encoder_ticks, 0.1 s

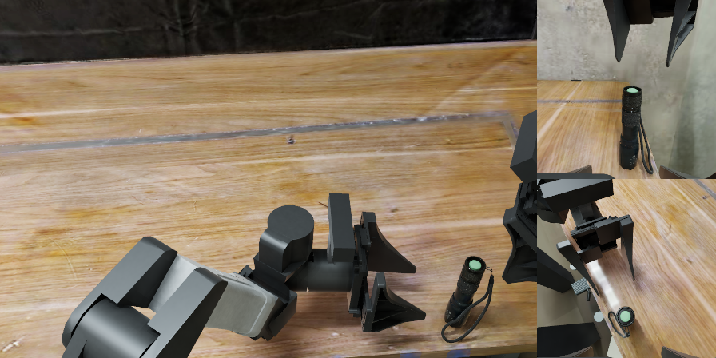R joints -29 102 94 -82 -40 -89, 320 -340 168, 31 56 -77, 87 -50 -2, 73. L joints -41 142 85 54 55 0, 351 -234 58, -10 -99 -2, -99 10 4, 74. Camera -118 0 769, 70 -6 -71, -9 -100 -1
1720,3210,3122,1111,1595,1041,73,1584,3659,3017,2667,2676,2045,74

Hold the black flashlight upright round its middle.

1748,3197,3068,1178,1596,1077,48,1559,3668,3054,2640,2650,2048,50
